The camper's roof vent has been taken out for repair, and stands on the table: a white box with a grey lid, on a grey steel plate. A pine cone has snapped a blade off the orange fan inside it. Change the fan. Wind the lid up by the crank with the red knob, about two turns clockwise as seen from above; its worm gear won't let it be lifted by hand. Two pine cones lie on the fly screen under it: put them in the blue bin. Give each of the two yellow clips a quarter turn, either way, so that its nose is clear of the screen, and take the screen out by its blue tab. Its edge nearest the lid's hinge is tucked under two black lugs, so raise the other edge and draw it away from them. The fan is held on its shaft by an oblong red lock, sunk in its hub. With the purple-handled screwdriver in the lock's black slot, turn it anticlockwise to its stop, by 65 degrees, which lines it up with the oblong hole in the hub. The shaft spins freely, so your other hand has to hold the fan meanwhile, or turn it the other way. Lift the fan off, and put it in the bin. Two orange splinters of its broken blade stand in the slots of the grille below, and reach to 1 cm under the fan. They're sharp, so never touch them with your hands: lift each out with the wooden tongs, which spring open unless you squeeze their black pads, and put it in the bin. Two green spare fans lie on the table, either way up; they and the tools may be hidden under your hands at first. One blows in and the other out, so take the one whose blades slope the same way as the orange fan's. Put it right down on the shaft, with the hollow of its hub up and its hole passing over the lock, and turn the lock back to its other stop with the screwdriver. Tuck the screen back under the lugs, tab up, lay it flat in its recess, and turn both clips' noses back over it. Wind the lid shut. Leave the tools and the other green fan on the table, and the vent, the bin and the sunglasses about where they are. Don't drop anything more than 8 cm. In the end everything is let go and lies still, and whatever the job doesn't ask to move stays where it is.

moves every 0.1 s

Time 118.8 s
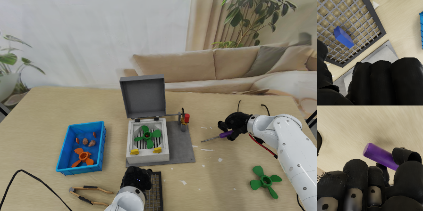C547 R567667357471595491516496401017e585611249 L473663303509600501495499600055e398607237

R510533500496503502490 Le502502491
R503524500
R499511501500500501529
R498504501500500501529
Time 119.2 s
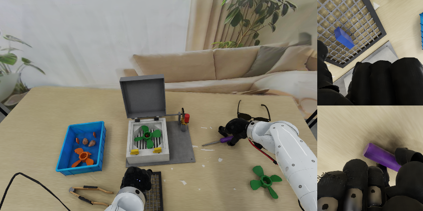C547 R569675357469595490514494401029e584610252 L473663303509600501494500600055e398607235

R499500502500500500518
hold
hold
hold
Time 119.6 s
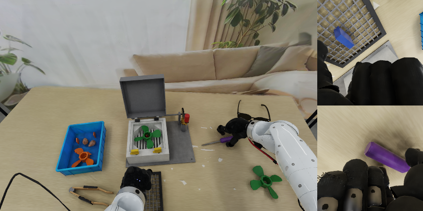C547 R569675357469595490514494401039e584610252 L473663303509600501494500600055e398607235

hold
R499477500
R500455500
R502464503
R502487501e508496498
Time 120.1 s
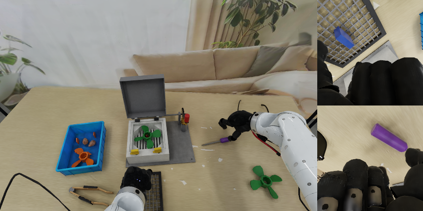C547 R568664358469595490514494401039e586609251 L473663303509600501495500600055e398607235

R500501498e505497498
R501501498
hold
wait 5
R482482503501500502500 L499514500
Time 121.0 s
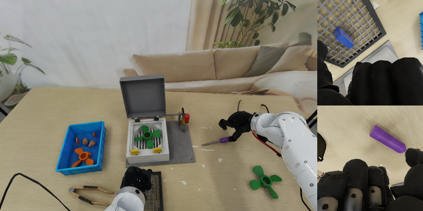C547 R568663357469595489514493401039e587609250 L473664303509600501495499600055e399608235

R464463505501499503500 L498529499500501500500
R453452508503499504500 L497531497
R454451509503499503500 L498524497
R447447510503499504500 L500512499500500500466e505503491
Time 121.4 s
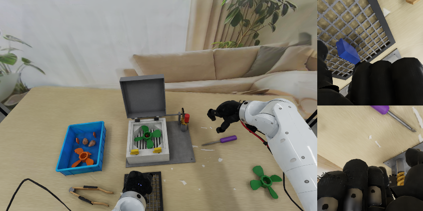C547 R551646360465593491514495401039e583610253 L473673303509600501496499600043e400608233

R439442511503499505500 L499505499500500500466e504502491
R442453509503498505500 L499501500500499500491
R450466508502498504500e484498519 L499501500500499500492
R455488507501499503500e484500513 L499501499499500500492
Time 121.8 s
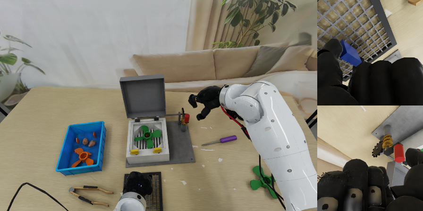C547 R530630364460591493515499401039e575611260 L473674303509600501495499600031e401609231

R454502507502499503500 L499501499499500500492
R470507502 L499488499
R489503500 L499475499
L502466502e496498497
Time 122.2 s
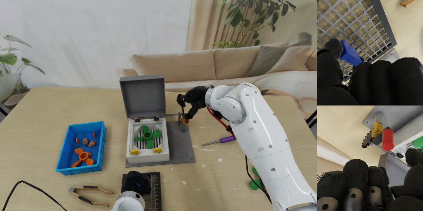C547 R521631365458590493516500401039e571612262 L472670301508600500495501600031e400608231

L502465504e497498498
L501480501
L501492501
hold
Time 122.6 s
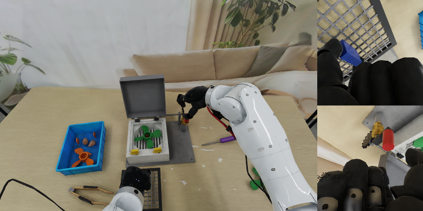C547 R521631365458590493516500401039e571612262 L473662302509600501495500600031e399608232

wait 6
L502476510497500500490
L503453519494500500490
L507440530496499497490
L507447529495499497490
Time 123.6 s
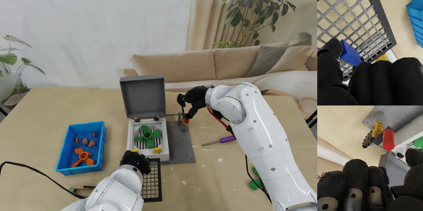C547 R521631365458590494516500401039e571612262 L474646308509599490495510599031e402609240

L506460536495499499490
L505470543496499499490e526504536
L503486552495499499490e527501536
L503496558494499499490
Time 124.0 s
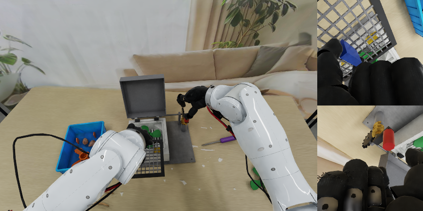C547 R521631365458590494516500401039e571612262 L476637325510598481496519598031e412610255

L501505564495498500490
L501511565495498500490
L501515558495499500490
L501515554495499500490
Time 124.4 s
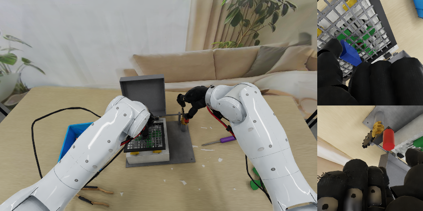C547 R521631365458590494516500401039e571612262 L478641349510596475495526596031e421606269

L500521534
L499525517500499500490
L500518504
L502508499
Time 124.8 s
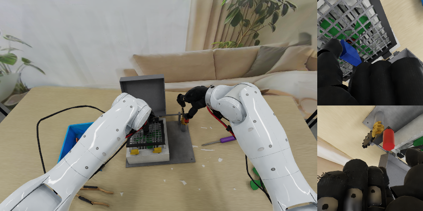C547 R521631365458590494516500401039e571612262 L477648356510596474494527596031e425604272

L502501500
L502500500
L502500500
L502500500
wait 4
L501505501
L501510503
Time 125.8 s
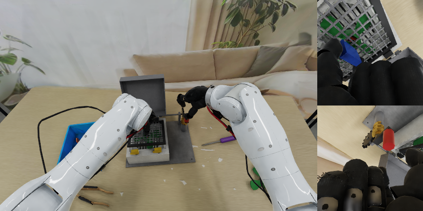C547 R521631365458590494516500401039e571612262 L478649357511596474495527596031e425604272

L499512502501499501490
L498510502
L499508502503500500490
L498506503505500500490
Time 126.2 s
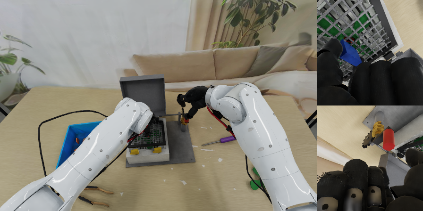C547 R521631365458590494516500401039e571612262 L478653358511597478494523597031e426605271

L499506502507500501490
L499506502509500501490
L500508499510501501490
L499508498510501501490
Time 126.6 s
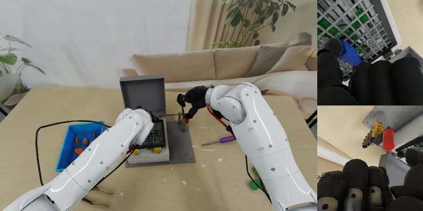C547 R521631365458590494516500401039e571612262 L478655359510599491494510599030e424608267

L499507497510500501490
L499507497510500501490
L499504498506500500527
L499502499501500500527
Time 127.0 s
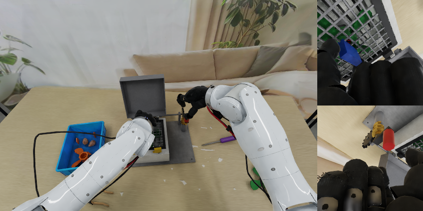C547 R521631365458590494516500401039e571612262 L478657358510600501493499600043e422610263

L499501499500500500514
hold
hold
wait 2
L499485500
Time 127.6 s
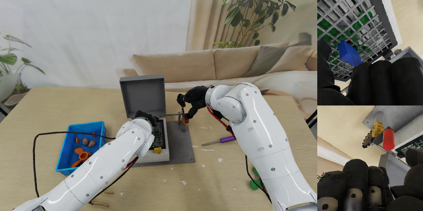C547 R521631365458590494516500401039e571612262 L478657358509600501493500600051e422610263

L500469499
L510468491501501501494
L518478480501501503494
L526490467499501504489
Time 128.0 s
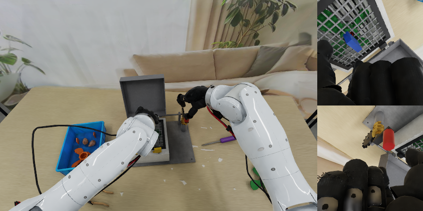C547 R521631365458590494516500401039e571612262 L481647352506600501493499600045e422609263

L531495461499502504492
L532496459499502503489
L531497459499501503491
L520498476
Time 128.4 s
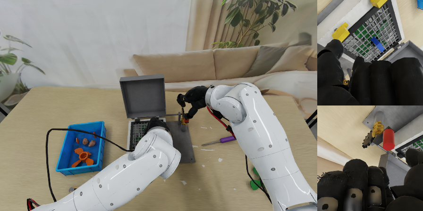C547 R521631365458590494516500401039e571612262 L492645337500600501494499600029e426611260

L509500491
hold
hold
L500514500
L500529500501500501500
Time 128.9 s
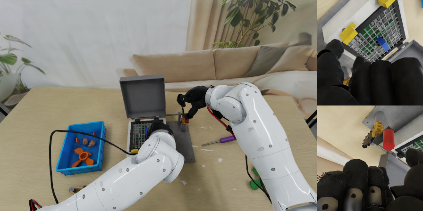C547 R521631365458590494516500401039e571612262 L493648337501600501494499600029e427612259

L500532498
L500526498
L501513499499500500472
L500506498499500500472
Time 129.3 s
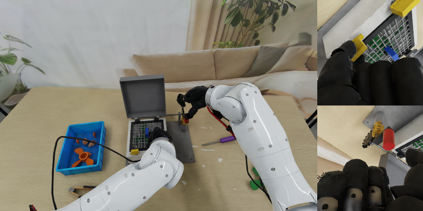C547 R521631365458590494516500401039e571612262 L493657336499600501494499600007e426613257

L502501499
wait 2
L501500498500515500497
L501500497500530500497
L501500497500535500498
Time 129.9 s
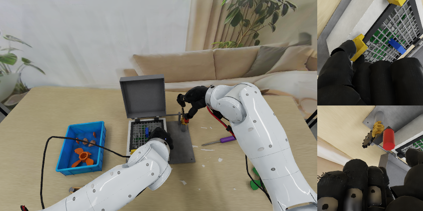C547 R521631365458590494516500401039e571612262 L493657336500600501516499599007e420611257

L500500497500534501498
L499500497500534501498
L499500498500534500498
L498500498500534500498
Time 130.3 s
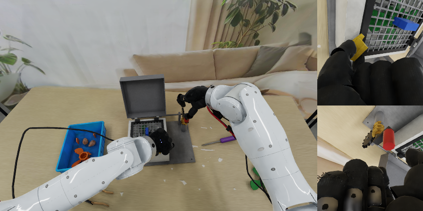C547 R521631365458590494516501401039e571612262 L492657335500600501566499575006e404603262

L498500499500534501498
L498500499500534501498
L498501499499534501498
L497501500499534501498
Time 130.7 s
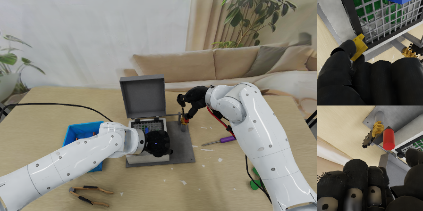C547 R521631365458590494516501401039e571612262 L492657334500600501594500533006e399594270

L497500501500534500498
L498500502500519500526
L499501502499504501527
L500500501500500501514
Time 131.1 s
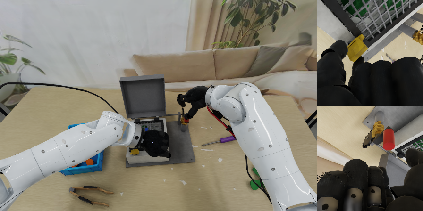C547 R521631365458590494516501401039e571612262 L491657334500600501599500511024e400589276

hold
hold
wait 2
L500483500500499500500
L499466500500497500500
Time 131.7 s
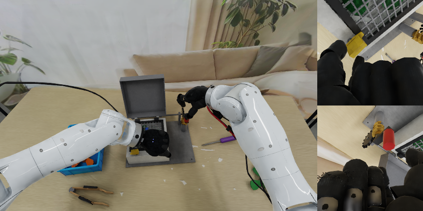C547 R521631365458590494516501401039e571612262 L491655333499600500599501511025e400589276

L492471503501484499500
L486486503501472499500
L483498496500468499500
L484498496500468499500e489511473
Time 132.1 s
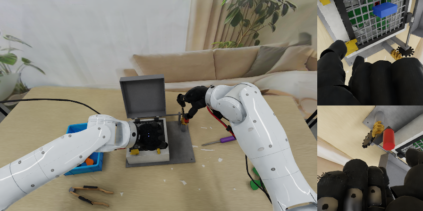C547 R521631365458590494516501401039e571612262 L485647336499600501587500550025e394592267

L484498496500467499500e494511477
L484498496500467500500
L485499495499467499500
L487498496500467498500
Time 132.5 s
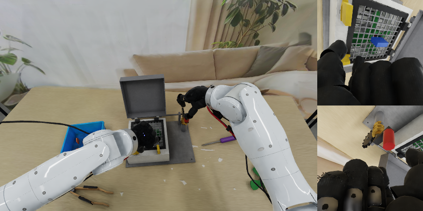C547 R521631365458590494516501401039e571612262 L478646336498600501557500582025e393596259

L487499497500467499500
L487499497499467499500
L487499497500467498500
L486499498500467499500
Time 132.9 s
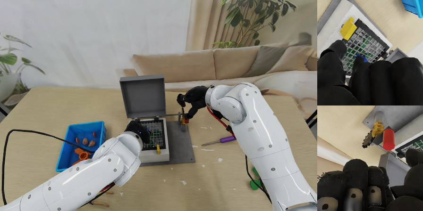C547 R521631365458590494516501401039e571612262 L471645336499600502505498600025e401604256

L493501497499482499500
L499502499499496499500
L498502499
L498502500
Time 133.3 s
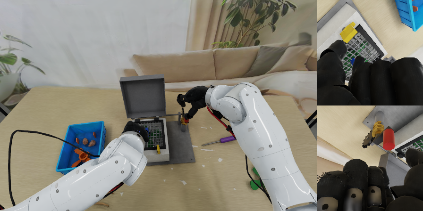C547 R521631365458590494516501401039e571612262 L470645335500600501495499600025e405606257

L498502500
L498502500
L499501500
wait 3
L499515500
L499529499
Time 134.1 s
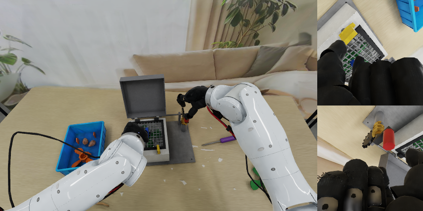C547 R521631365458590494516501401039e571612262 L470649336500600502495498600025e405606256

L499532497
L501525498
L501512499500500500473
L501504499500500500473
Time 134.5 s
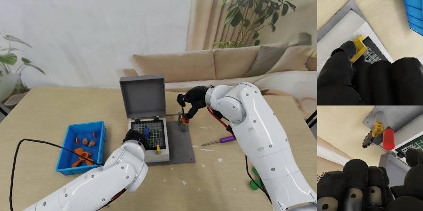C547 R521631365458590494516501401040e571612262 L469657335499600501495499600007e405607253

hold
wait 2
L502500498500515500497
L501500497500529500497
L500500497500534500497
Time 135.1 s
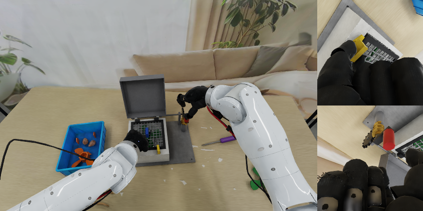C547 R521631365458590494516501401040e571612262 L470657335500600501515499599007e399604253

L500500497499534500497
L499500497499534501497
L499500498500534501497
L498500498500534500497
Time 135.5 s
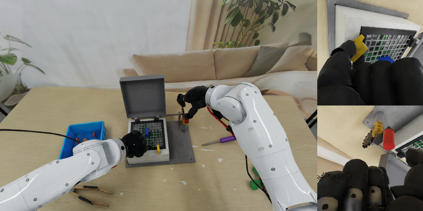C547 R521631365458590494516501401040e571612262 L469657334500600501566500575007e387593255

L498500498500534500497
L498500499500534501497
L498500499499534501497
L497500500499534500497
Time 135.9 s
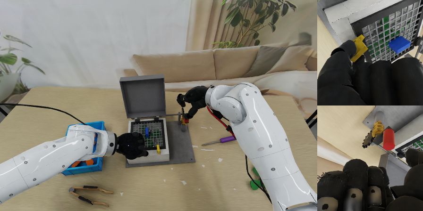C547 R521631365458590494516501401040e571612262 L468657333500600502594500533007e385586262

L497500500499533500497
L498500501499518501526
L499500501499505501526
L500500501500501500514
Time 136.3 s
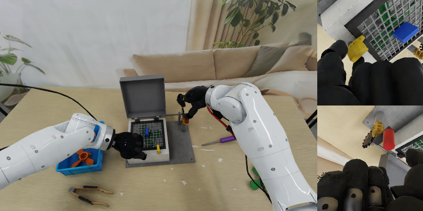C547 R521631365458590494516501401040e571612262 L468657333500600501599500511024e388583269

hold
hold
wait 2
L501482500
L501464500
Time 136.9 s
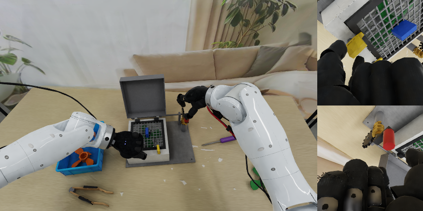C547 R521631365458590494516501401040e571612262 L468653332500600500599501510025e387582269

L500471502
L500489502
hold
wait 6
R501515500 L488496492500500500511
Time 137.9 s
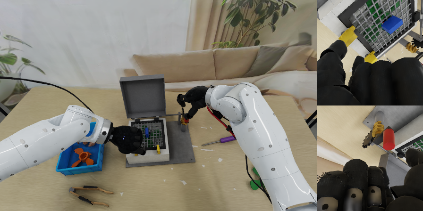C547 R521631365458590494516501401040e571612262 L468648333500600501599500510025e385580269

R502529501 L475492484500500500511
R502531498498500499500 L478492486500500500506
R501524498 L481492485500500500511
R500520499 L477490482500500499511
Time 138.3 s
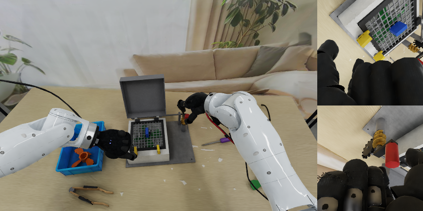C547 R522641366458590494516501401040e571613260 L457644327499600501599501511042e378574261

R500517498 L478493485500500500506
R499509498499500499460 L480492485500500500511
R499503499500500499460 L477490482500501499510
R500501500500500500485 L478493486500500499505
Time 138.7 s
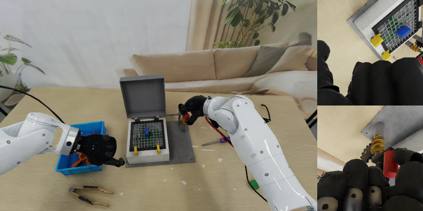C547 R521644365458591493516500401018e571613259 L447641321500600501599500511054e372567254

R505501500500500500485 L491497493
R509501500500500500485 L500499497
R517501505
R520501509
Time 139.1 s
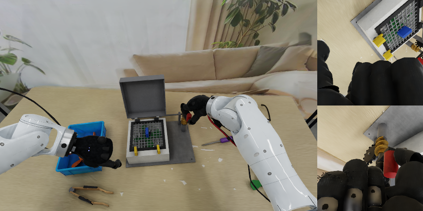C547 R525644366458590493516501401018e572613260 L446640319500600501599500511054e371565253

R520501515
R517501519
R511501521 Le500496503
R506501523 Le500496503
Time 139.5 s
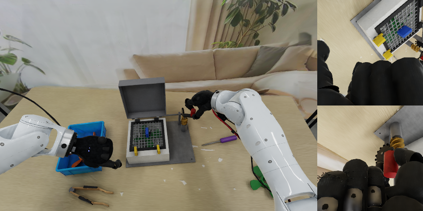C547 R529644372457590493516501401018e572610265 L446640319500600501599500511054e371565253

R499501522
R494501521
R489501517
R485501513
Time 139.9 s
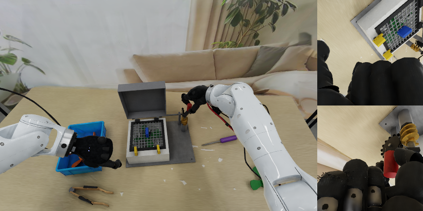C547 R525644381458590493516500401018e567606272 L446640319500600501599500511054e371565253

R482501507
R480501503
R480501496
R480501491
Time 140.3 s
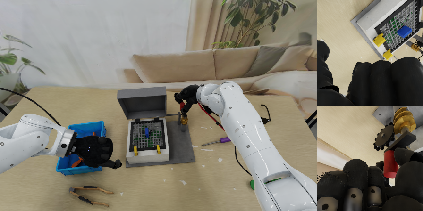C547 R517644382458591494515500401018e563607273 L446640319500600501599500511054e371565253

R484501484
R486501479
R495501478
R501501478
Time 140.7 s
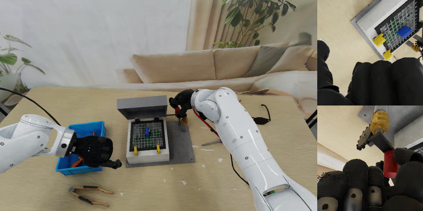C547 R512644374458591493516500401018e563611268 L446640319500600501599500511054e371564253

R508501479
R513501480
R518501484
R521501487e519500487
